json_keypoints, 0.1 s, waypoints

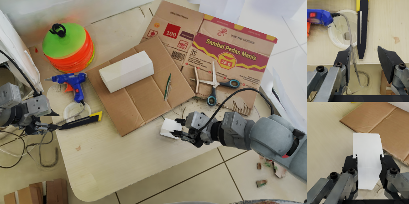R 382 -31 52, 34 74 -58, 91 -42 0, 23. L 433 279 73, 8 -45 -89, -98 -18 0, 36. Camera 131 47 982, 34 -4 -94, -13 -99 0
{"right": {"points": [340.2, -120.2, 121.3, 362.2, -22.4, 52.0, 400.9, -40.3, 52.0]}, "left": {"points": [423.4, 333.2, 179.6, 405.5, 274.2, 72.9, 461.0, 284.5, 72.8]}}

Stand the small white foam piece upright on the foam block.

{"right": {"points": [388.0, -102.5, 152.5, 410.1, -6.9, 82.8, 429.1, -13.3, 82.8]}, "left": {"points": [423.9, 333.0, 179.9, 404.9, 274.3, 72.9, 461.9, 284.3, 72.9]}}
